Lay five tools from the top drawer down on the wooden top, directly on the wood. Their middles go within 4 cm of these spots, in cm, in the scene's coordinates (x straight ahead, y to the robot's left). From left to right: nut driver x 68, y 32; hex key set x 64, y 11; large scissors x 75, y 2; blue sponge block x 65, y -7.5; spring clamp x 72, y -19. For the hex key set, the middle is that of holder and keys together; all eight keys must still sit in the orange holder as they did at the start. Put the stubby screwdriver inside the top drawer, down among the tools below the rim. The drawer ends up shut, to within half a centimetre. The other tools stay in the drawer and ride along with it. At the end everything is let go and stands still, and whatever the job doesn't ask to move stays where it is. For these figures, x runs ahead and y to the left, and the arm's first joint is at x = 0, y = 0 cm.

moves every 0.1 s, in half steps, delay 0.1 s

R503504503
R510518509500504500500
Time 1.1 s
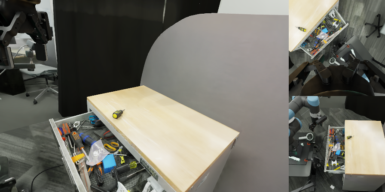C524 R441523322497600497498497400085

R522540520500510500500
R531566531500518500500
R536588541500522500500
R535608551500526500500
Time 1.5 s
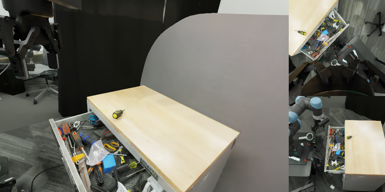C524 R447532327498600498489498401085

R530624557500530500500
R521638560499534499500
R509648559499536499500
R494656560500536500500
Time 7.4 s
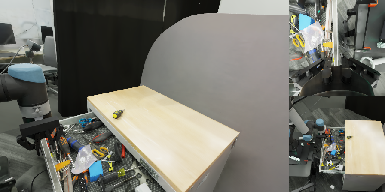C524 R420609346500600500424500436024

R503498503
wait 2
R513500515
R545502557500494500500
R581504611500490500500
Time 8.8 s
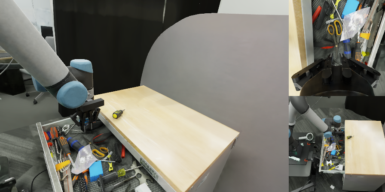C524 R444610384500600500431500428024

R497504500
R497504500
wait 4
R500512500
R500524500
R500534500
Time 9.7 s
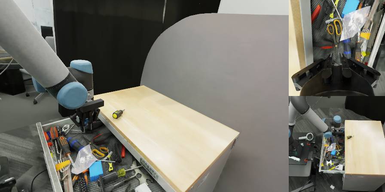C524 R443612384500600500431500427024

R499534499
R499530499
R499528499
R499524499
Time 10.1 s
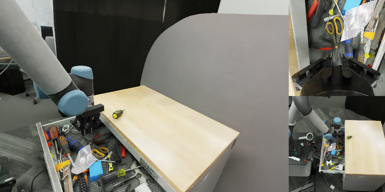C524 R443617384500600500431500427024

R499524499
R500520500
R499520499
R500514500
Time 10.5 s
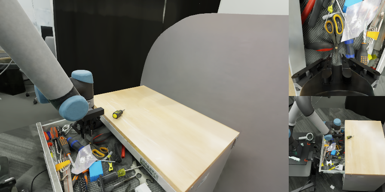C524 R443621384500600500431499427024

R500512500
R500510500
R500512500
R500512500
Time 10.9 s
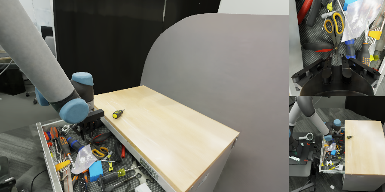C524 R443623384500600500431499427024

R500510500
R503506497
R504504496
R507504495
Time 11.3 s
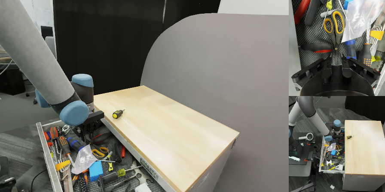C524 R443625384500600500431499427024

R507504495
R505504494
R505502494
R505504494
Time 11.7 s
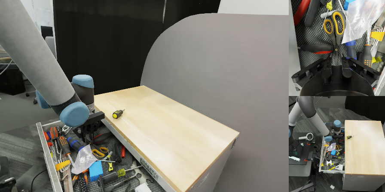C524 R444625384500600500431500427024

R507504495
R505504494
R507502493
R508502494
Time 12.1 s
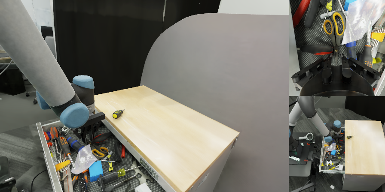C524 R444626383500600500431499427024

R508504494
R507504495
R505502494
R504500496
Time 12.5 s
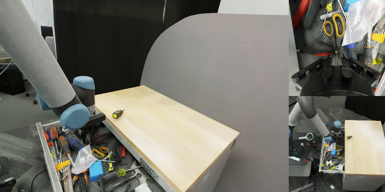C524 R445626383500600500431499427024

R504500496
R506500497
R506500497
hold
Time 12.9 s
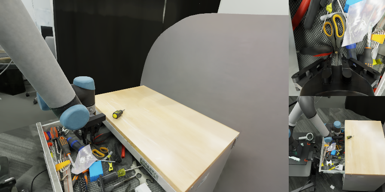C524 R446626382500600500431500427024

hold
hold
R500502500
R500504500
R500506500
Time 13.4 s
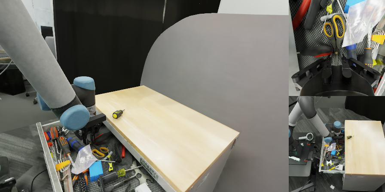C524 R446627382500600500431500427024

R500504500
R500504500
R500504500
R500506500
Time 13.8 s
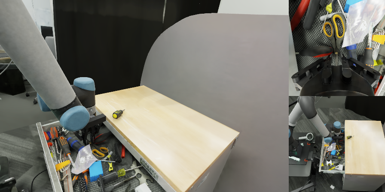C524 R446627382500600500431500427024

R500504500
R500504500
R500504500
R500506500
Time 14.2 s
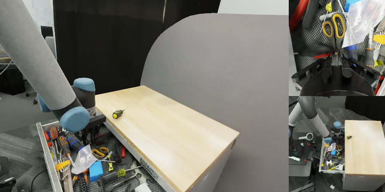C524 R446628382500600500431500427024

R500504500
R500500500
hold
R500498500
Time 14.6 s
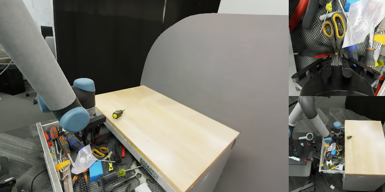C524 R446628382500600500431500427024

hold
hold
hold
R500498500500500500476
R500498500500500500476
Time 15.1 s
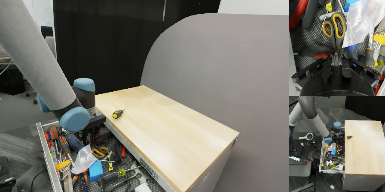C524 R446628382500600500431500427023

R500500500500500500477
R500500500500500500482
R500500500500500500482
R500500500500500500482
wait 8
R503488500507500507490
R503476500513498512490
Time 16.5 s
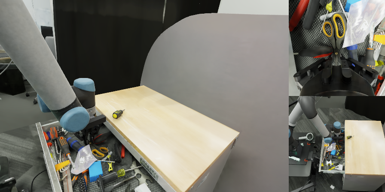C524 R446628382499600500431500427018

R503466500518498519490
R500466503518498519490
R499466504518498519490
R497466506518498519490
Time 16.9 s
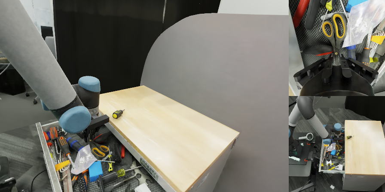C524 R446622382487598512432500427018

R491464513511498512490
R484464521506500505490
R476456535
R472450542
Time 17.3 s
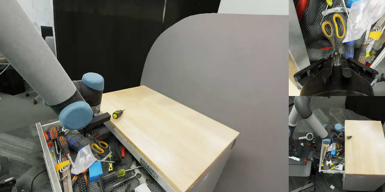C524 R444616385482597516432500426018

R478450537
R486458522
R492436512
R492408512
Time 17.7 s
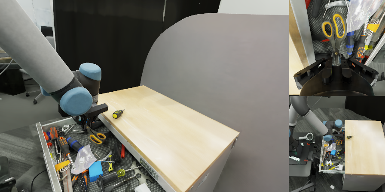C524 R441608389482597516432499426018

R493378510
R496370507
R499364504
R499364504
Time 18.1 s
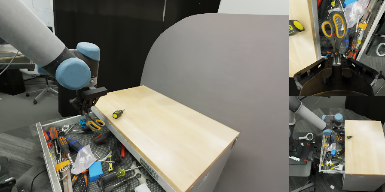C524 R440586390482597516432499426018

R499408504
R499452504
R499490504
R499492504
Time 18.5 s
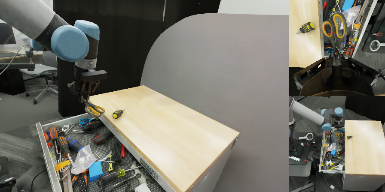C524 R440575390482597516432500426018

R499496504
R499496504
R497496503
R497496503
R497498503
hold
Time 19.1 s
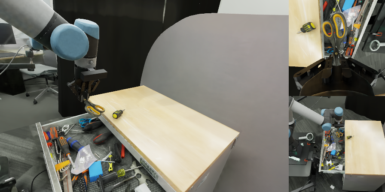C524 R440574390482597516432500426018

hold
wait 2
R519502506499502499490
R566506519496506496490
R632516536491512492490
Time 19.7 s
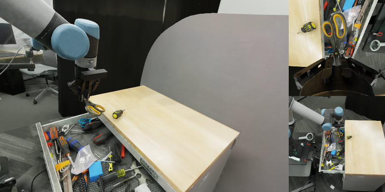C524 R443574392483597516432500427018

R692530544485516489490
R731546542482520487490
R748560533481522485490
R742572519482522487490
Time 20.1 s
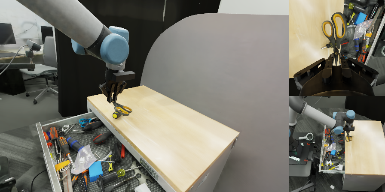C524 R481580400492599509424500435018

R714574505484520488490
R671566493487518491490
R610548489490512493490
R552526490494506497490
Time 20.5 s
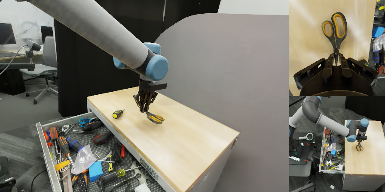C524 R513591402500600501417500444018

R515512492
R502504491
R501504493
R501504496
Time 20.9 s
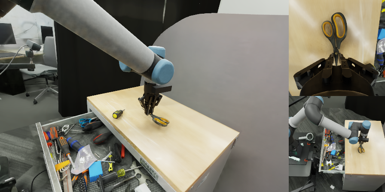C524 R515592401500600500417500444018

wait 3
R499502499
R499506499
R500508500
R501506501
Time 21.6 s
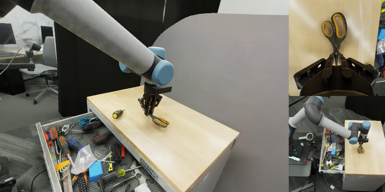C524 R515593401500600500417500444018

R500506500
R500506500
R500506500
R501508501
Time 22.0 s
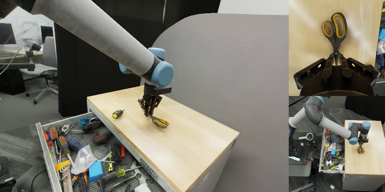C524 R515594401500600500417500444018

R500508500
R500508500
R500506500
R501506501
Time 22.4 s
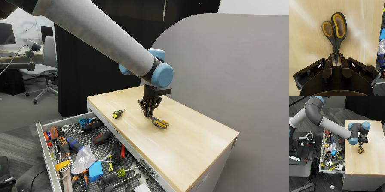C524 R515595401500600500417500444018

R501508501
R500506500
R500504500
hold
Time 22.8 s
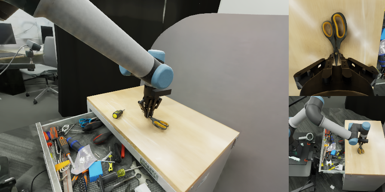C524 R515596401500600500417500444018

hold
hold
R500500500500500500516
R500500500500500500516
R500500500500500500516
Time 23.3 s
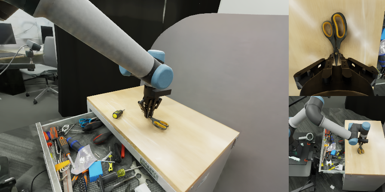C524 R515596401500600500417500444025

R500500500500500500509
hold
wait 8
R499478499
R496454499
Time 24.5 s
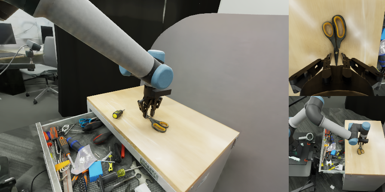C524 R515596401500600500417500444034

R480440498500500500511
R464444498500500500511
R460458499501500499514
R466468502501500499505
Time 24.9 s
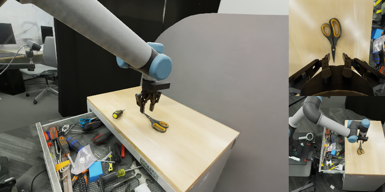C524 R510587399499600499417499444046

R483482504
R490488505
R497494506
R497494506
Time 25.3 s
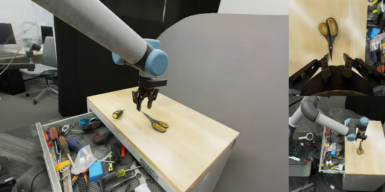C524 R508585399500600500417499444050

R497494506
R497494506
R499496504
R499496501
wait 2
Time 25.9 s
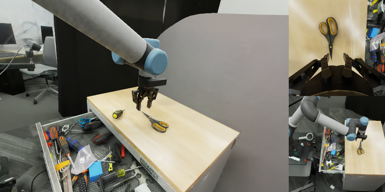C524 R508585400500600500417500444050

hold
R497500500500502500500
R490500502500510500500
R477500501500520500500
R465498500500532500500
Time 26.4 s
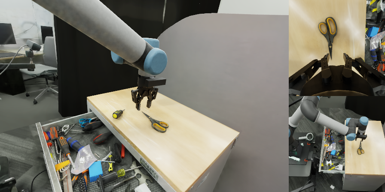C524 R506585400500600500414500449050

R456498498500540500500
R448498498500548500500
R442500496500552500500
R436500496500556500500
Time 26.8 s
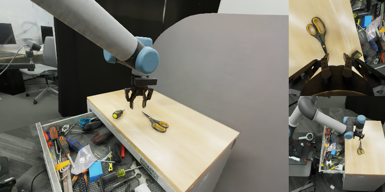C524 R497584400500600500403500474050

R436500493500558500500
R436500493500558500500
R437500492500556500500
R440500492500552500500
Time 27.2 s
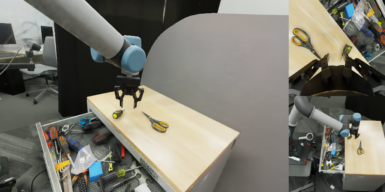C524 R486584399500600500400500510050

R447500490500548500500
R457500491500540500500
R466500493500530500500
R479502497500518500500
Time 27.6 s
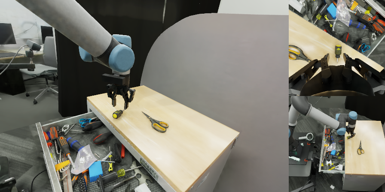C524 R478584397500600500407500535050

R489502498500508500500
hold
hold
hold
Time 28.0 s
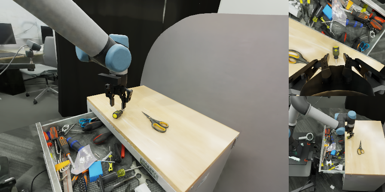C524 R477585397500600500408500539050

hold
R500512500
R501524499
R503534500
R501538499
R501532499
R500528497
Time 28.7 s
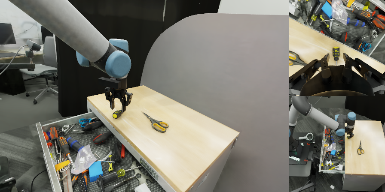C524 R477590397500600500408500539050

R501522499
R501522499
R500522497
R500522497
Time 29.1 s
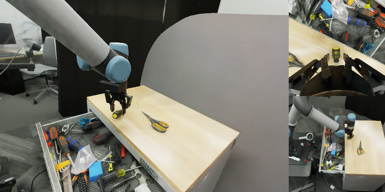C524 R477593397501600500408500539050

R500520497
R501514499
R500510497
R500508497
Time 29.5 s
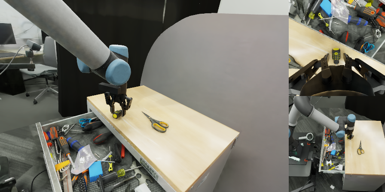C524 R477594397500600500408500539050

R500506497
R501506499499498501460
R501506499499498501460
R501504499499500501460
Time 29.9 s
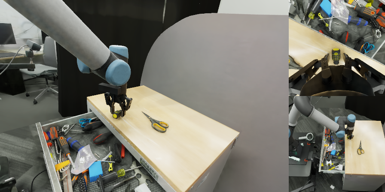C524 R477595397500600500407500538034

R501502499500500500466
R501500499500500500472
R500500500500500500472
R499500499500502500471
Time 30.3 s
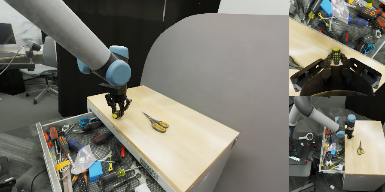C524 R477595397500600500407500538029

hold
hold
hold
hold
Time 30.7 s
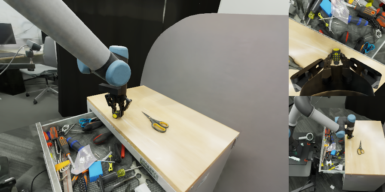C524 R477595397500600500408500539029

R499484499
R499468499
R494462497
R490468499
R453454492
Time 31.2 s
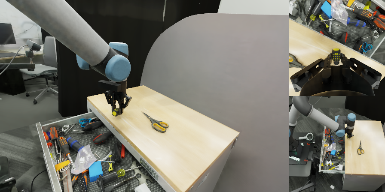C524 R476591397500600500408500539029

R419434486
R391418480
R391418480
R413434486
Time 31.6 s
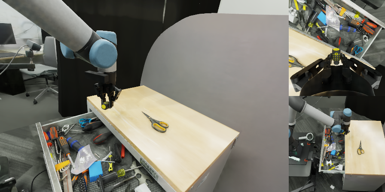C524 R460579393500600500408500539029

R436450490
R469474496
R483488498
R497496500
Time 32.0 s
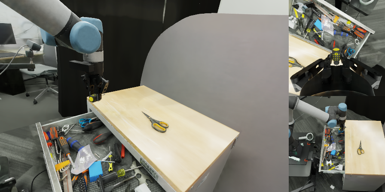C524 R452573392500600500408500539029

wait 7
R499502501500496500490
R496510502500490500490
R493522502500480500490
R492536500500470500490
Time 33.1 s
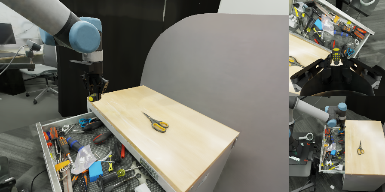C524 R452574392500600500406500534029

R489546501500460500490
R486554501499452501490
R480560501499446501490
R479566500499440501490
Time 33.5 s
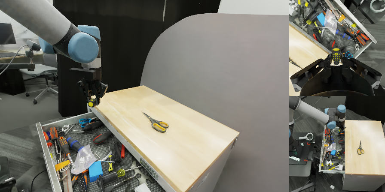C524 R450582393500600500400500507029

R476570497500436500490
R474572496500434500490
R471570493500434500490
R471568493499436501490
